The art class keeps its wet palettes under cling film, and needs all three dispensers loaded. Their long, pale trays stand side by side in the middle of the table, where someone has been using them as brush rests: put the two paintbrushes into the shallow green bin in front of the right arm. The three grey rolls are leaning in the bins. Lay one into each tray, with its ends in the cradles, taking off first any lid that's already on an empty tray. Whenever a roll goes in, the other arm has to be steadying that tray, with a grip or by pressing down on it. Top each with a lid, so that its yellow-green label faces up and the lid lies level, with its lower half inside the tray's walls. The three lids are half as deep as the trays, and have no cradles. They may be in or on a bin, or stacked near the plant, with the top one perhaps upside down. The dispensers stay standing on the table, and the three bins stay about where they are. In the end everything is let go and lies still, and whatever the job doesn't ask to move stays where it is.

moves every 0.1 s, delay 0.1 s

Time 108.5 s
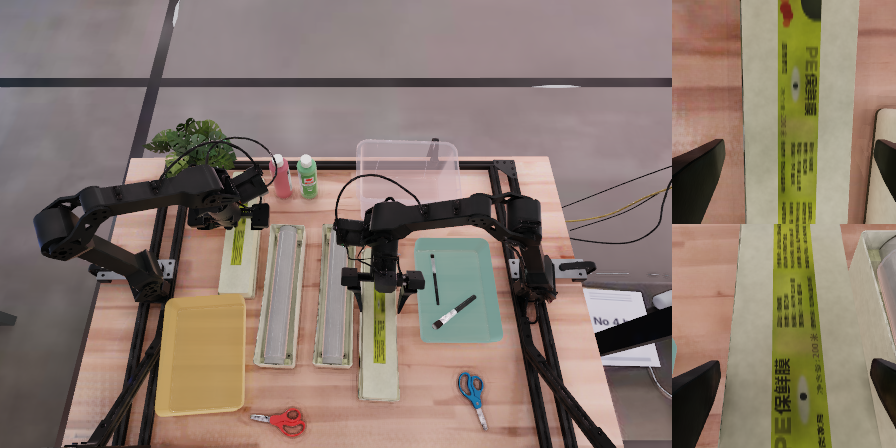C565 R526739308496570428400501507079 L442735359500598519600500498079

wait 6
R500493506 L500507500
R501487513 L501514501500500499500
R506483515500500503500 L502517502
R510483514501500506500 L501517503
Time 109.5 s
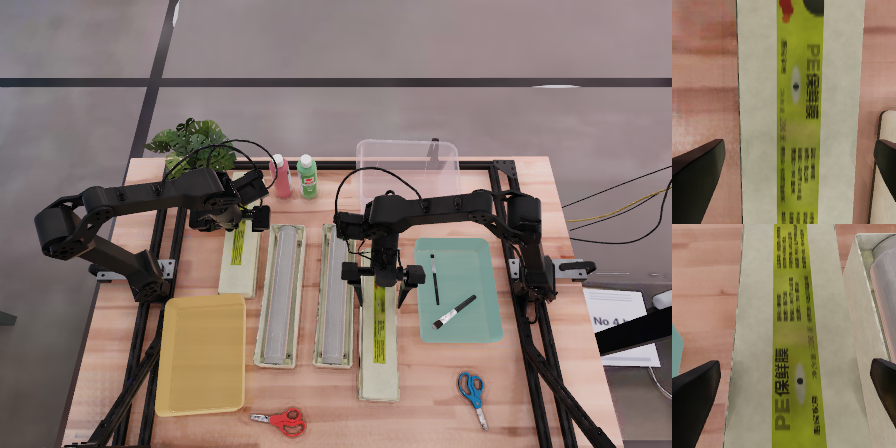C565 R528734313494570429400499507079 L442740359501598519600499498079

R525479512501500509500 L501515502
R539475510500500510500 L501513502
R549472509500499509500 L501507501
R553470507500499507500 L500503500
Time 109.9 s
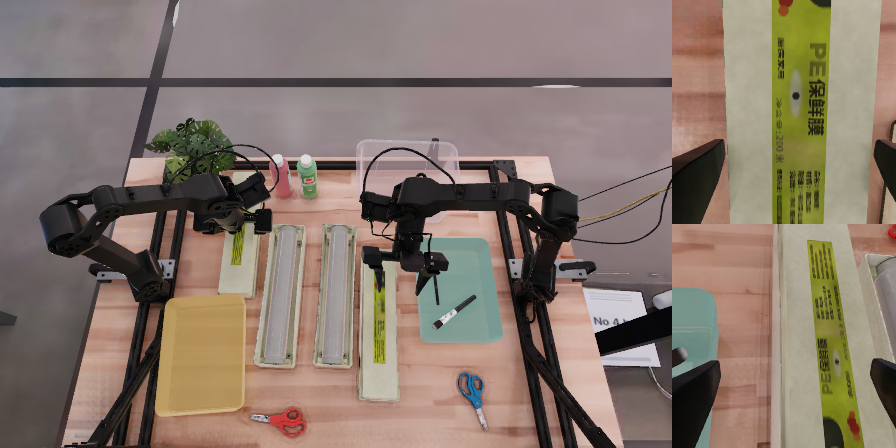C565 R543723317485569429401486507079 L442744360501598519600499498079

R548474504500499506500
R542479503500499506500
R530485502500500505500
R522489501500501504500
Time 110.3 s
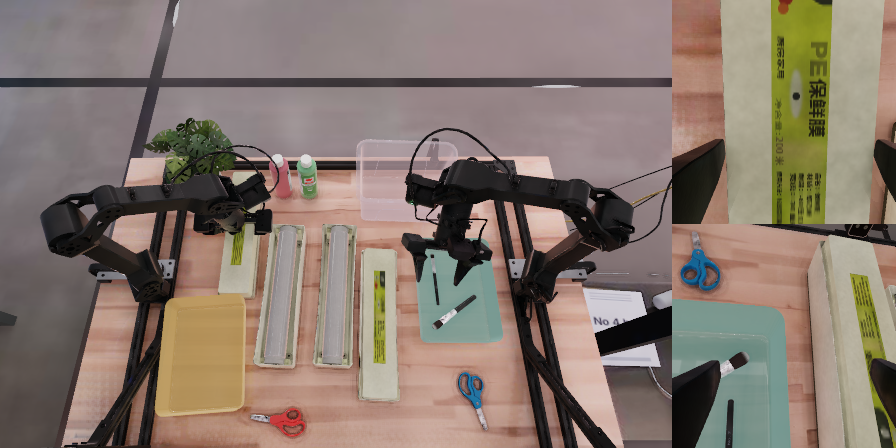C565 R558715318481568429402479506079 L442744360501598519600499498079

R511495500 L500500500500500499460
R503498500 L500500500500500499460
L500500500500500499460
L500500500500500500460
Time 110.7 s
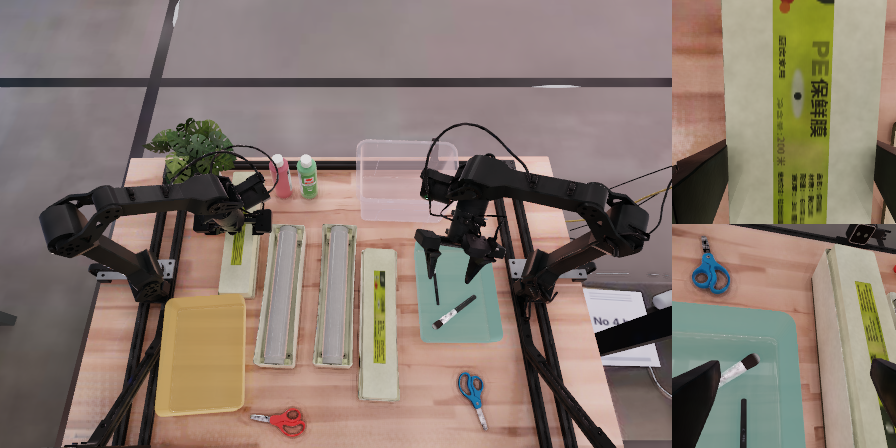C565 R560714318479567429403477507079 L442745360502598519600499498070

L500500500500500500460
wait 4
L500491504
L500483509
L502478503
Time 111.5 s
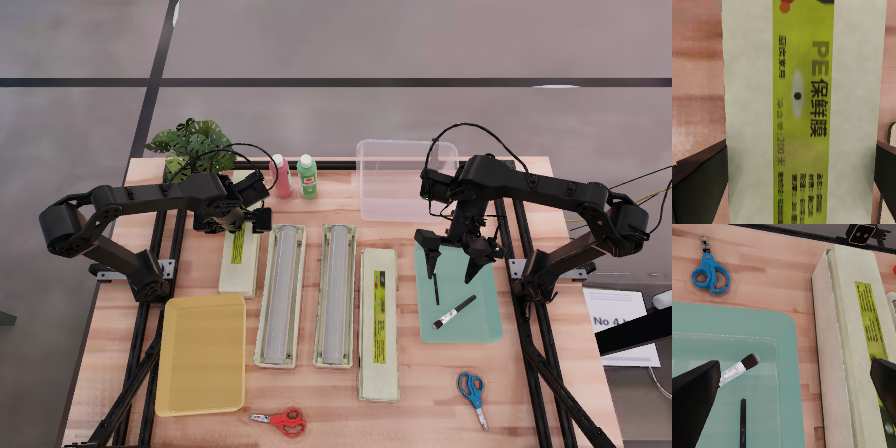C565 R560714318479567429403477507079 L443740362502598519600499498070

L504478494
L509481479
L513485469
L515489464
